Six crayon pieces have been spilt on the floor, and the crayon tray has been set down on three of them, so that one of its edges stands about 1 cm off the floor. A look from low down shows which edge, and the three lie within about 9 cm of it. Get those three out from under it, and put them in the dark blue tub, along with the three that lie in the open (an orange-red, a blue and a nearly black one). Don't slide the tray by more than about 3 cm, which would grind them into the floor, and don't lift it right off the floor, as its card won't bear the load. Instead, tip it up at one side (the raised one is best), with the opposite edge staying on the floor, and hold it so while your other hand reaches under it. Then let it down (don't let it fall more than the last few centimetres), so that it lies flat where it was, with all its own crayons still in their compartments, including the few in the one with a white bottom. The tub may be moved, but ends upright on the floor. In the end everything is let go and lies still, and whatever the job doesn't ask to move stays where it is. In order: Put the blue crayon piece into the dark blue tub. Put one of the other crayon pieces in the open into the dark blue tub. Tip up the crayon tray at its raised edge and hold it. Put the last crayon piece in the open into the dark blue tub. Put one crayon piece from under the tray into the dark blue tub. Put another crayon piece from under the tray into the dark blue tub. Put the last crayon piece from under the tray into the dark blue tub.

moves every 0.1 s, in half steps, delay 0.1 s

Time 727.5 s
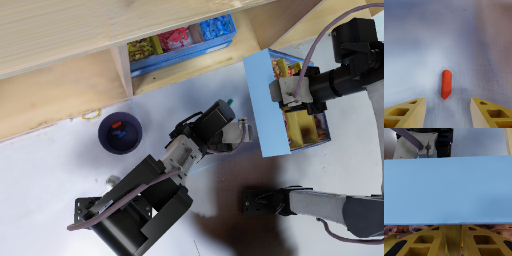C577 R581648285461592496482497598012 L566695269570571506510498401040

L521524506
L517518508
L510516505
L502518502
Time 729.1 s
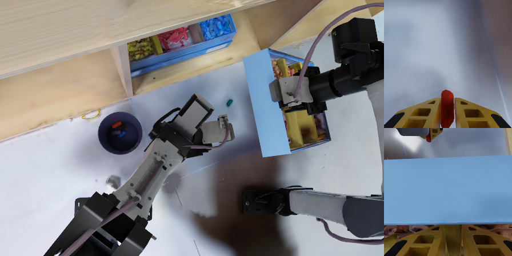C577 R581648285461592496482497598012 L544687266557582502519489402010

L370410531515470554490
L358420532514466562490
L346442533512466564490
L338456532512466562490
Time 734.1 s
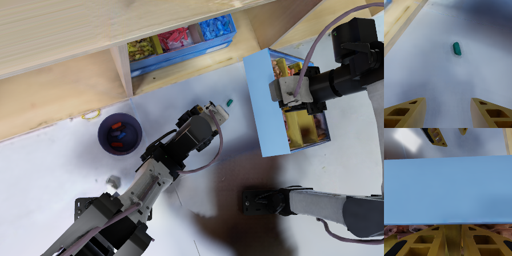C577 R581648286461592496483497598012 L548687283558561554568499427039

L575534550498490496500
L543518534498492496500
L528506517
L521494508
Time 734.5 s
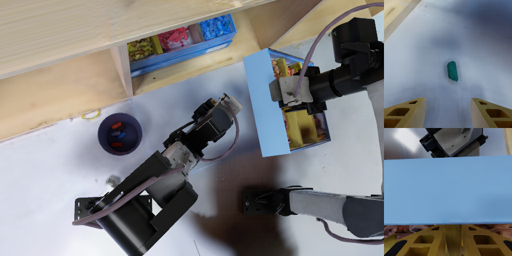C577 R581648286461592496483497598012 L557694289556562555571498430039

L521492506
L521494506
L520494504
L516496504
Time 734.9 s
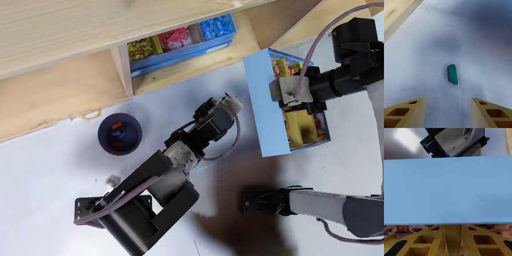C577 R581648286461592496483497598012 L558693290556561556572498430039

L508500501
L504502500
hold
hold
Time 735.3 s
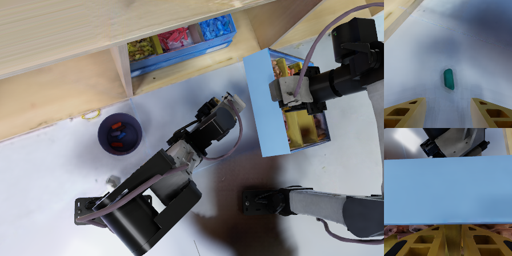C577 R581648286461592496483497598012 L560693290556561556572497431039

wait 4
L509512509
L518524518502502502500
L522532522
L518534520500504502500
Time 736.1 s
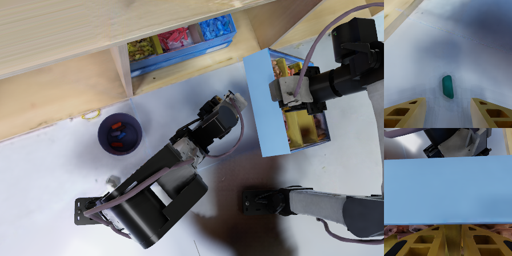C577 R581648286461592496483497598012 L562695292557560556572497430039

L515526516
L509520511
L504518504
L498522500498504504500
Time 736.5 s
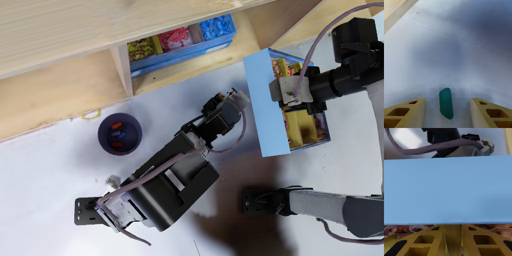C577 R581648286461592496483497598012 L566698295557559557572497430039

L494524497497504506460
L490524495495504506460
L489518493495504506486
L489512491495504506490
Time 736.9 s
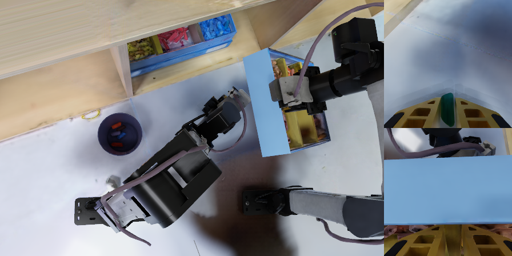C577 R581648286461592496483497598012 L566698296558558558572498431011

L472500483489504511490
L452488477484502516490
L417458467477500526490
L387434464473496531490
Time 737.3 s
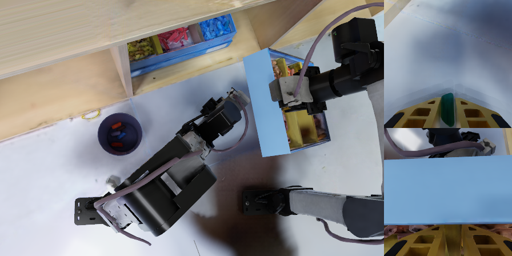C577 R581648286461592496483497598012 L562699293552567553572498431010

L375408467473496529490
L382394472477496526490
L388392475479498524490
L388398473479498524490
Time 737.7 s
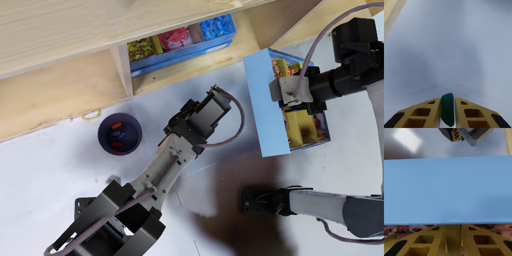C577 R581648286461592496483497598012 L539688284530588538576501436010

L384408470479500524490
L381414468477500524490
L375430465477500526490
L371442465477500528490
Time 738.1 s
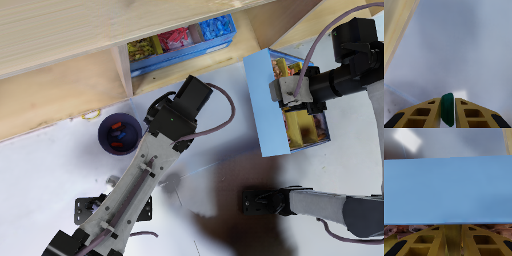C577 R581648286461592496483497598012 L517674277511597521579504439010

L363470466486504519490
L357490467495506512490
L377508465499510506490
L404528458495516506490
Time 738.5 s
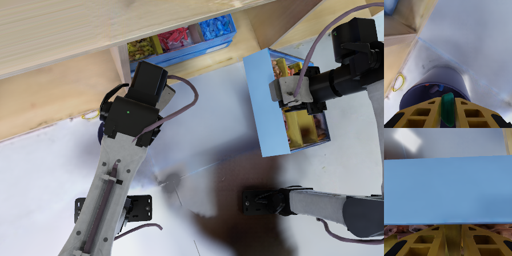C577 R581648286461592496483497598012 L494668274501599515582508444010

L448528463492516503490
L479520472494514501490
L496512479496512498490
L498510480496506498490
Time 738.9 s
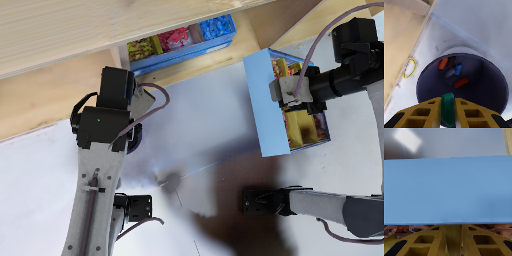C577 R581648286461592496483497598012 L485670271499599513579509440010

L498510482496504496490
L498510482
L499506486
L503504490
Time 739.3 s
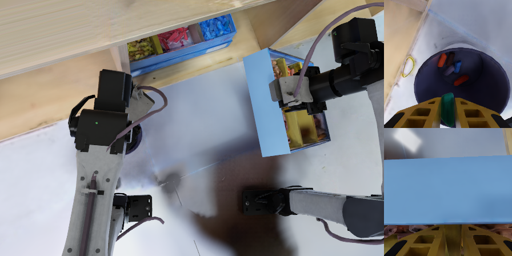C577 R581648286461592496483497598012 L485671270499599513578509438010

L503502494
L503502494
L500502496
hold
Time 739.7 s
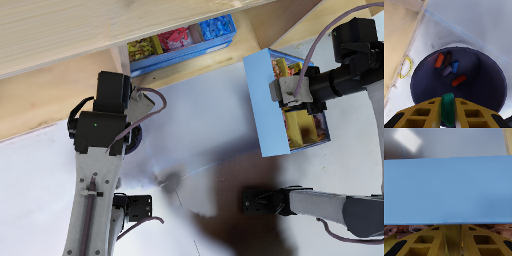C577 R581648286461592496483497598012 L485671269501599513578507438010

hold
hold
R494506499 L498528496
R490510499498500500490 L499554492
R484518496 L501582494
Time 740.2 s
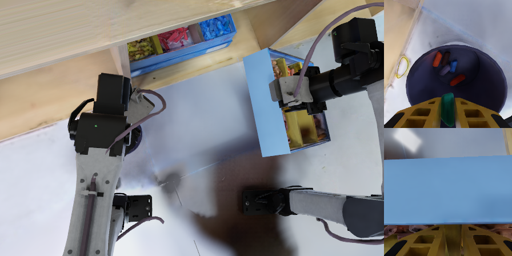C577 R581648286461592496483497598012 L485674268501599512578507438010

R477526494 L500592500
R471538489496500496490 L500574500
R467546485 L500558496
R465552484496498496490 L500532500498500502514
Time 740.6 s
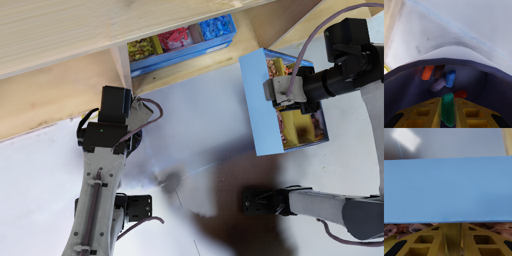C577 R578650286463593497484497599012 L485688267501599513578507438010

R465556484497498494490 L502520504498498502509
R468560483497498490490 L501510506500498502506
R470564483499498488490 L502504504
R472566483500498482490 L500486504
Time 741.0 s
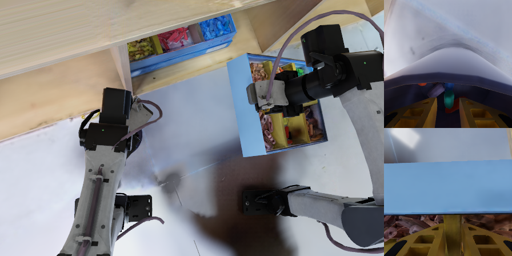C577 R572656285466594497484497599012 L485690267501599512578507438019

R476568483500498478490 L500470504
R480570484501498474490 L501432510
R482572484503498474490 L502394522508500501500
R485576484501498472490 L503394532514500499510
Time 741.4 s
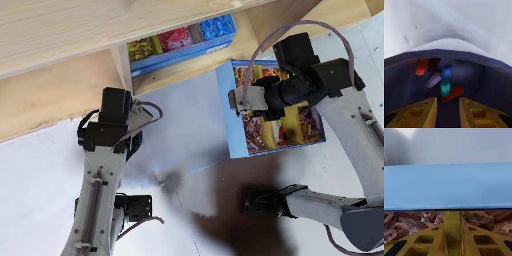C577 R566664284474597499483497599012 L485686264501600507578504438019

R489578485501500470490 L503414530514500499510
R493578489501500470490 L502436522510500501526
R495580491501500468490 L500446518508500501521
R499578492501502468490 L500448518508500501530
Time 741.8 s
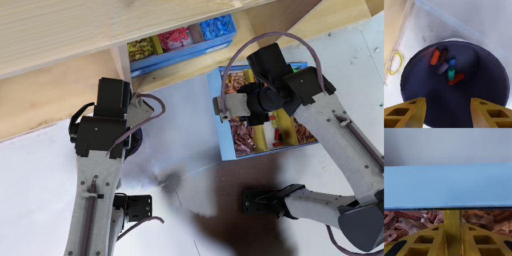C577 R562672283484599501482496598012 L485674266501600509578505438044

R503576492501502468490 L500448518508500501521
R509570493503500470490 L502460518508500501510
R511566493503500472490 L500474518508500501500
R515560491503500474490 L500482516506500501500
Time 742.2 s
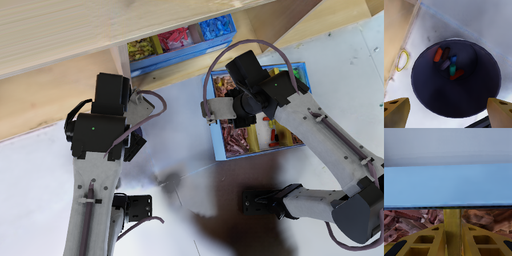C577 R559679283494600502482497598012 L485669266501599510578506438069

R517554492503500474490 L501484514506500501500
R519544494502500478490 L501484514506500501500
R521536492502500480490 L501484514506500501500
R523532492502500482490 L501486512
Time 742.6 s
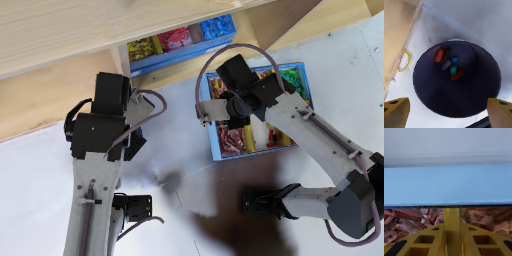C577 R558683283498600503482497598012 L485668267501599511578506438069

R525530492502498482490 L499492508
R523530492502498482490
R523530492502498482490
R525526494502500482490
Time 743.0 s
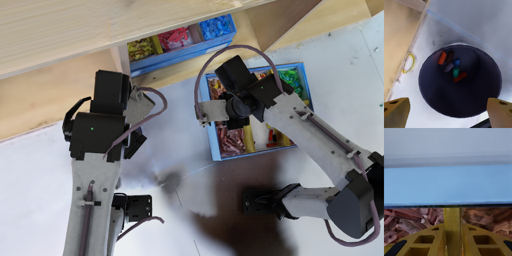C577 R558684282498600503482497598012 L485666268501599513578508438069

R526518497502500484490
R526512499501502486490
R526508501501502486490
R524506502501502488490
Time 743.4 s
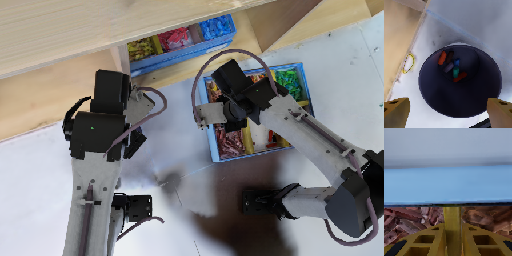C577 R558686281500600503481497598012 L485666268501599513578507438069

R520502504501502490490
R518502504503502490490
R518502506503502490490
R518502506503502490490
R518502506503502492490
R516502506503502492490
R516502506503502492490
R516502506503502492490
R516502506503502492490
R516502506503502492490
R516502504503502492490
R516502504503502492490
R516502506503500492490
R514502505503502492490
R514502505503502492490
R516502506503502492528
R514504505503500492528
R500500502500500500519
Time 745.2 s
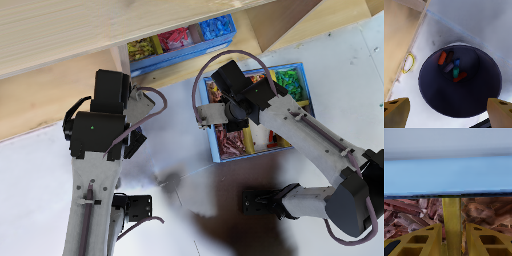C577 R562686283508600506481496598029 L485666268501599513578507438070

R469498485492496515500
R462460480487496525506
R460420478487496531506
R452388493491498547518
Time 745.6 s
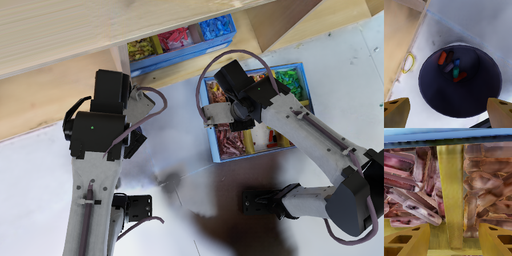C577 R567684282518598505482499598042 L485666268501599513578507438070

R445376504496496564516
R442412498494494560508
R435452489493490550500
R433478483492488541500
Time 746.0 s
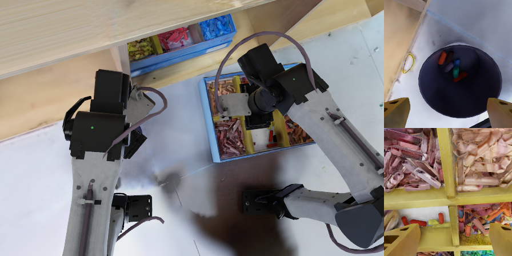C577 R570670284508599505485496599059 L485666268501599513578507438070

R435482483492490537500
R439482484492492535500
R439482486492492535500
R443482486493494533500
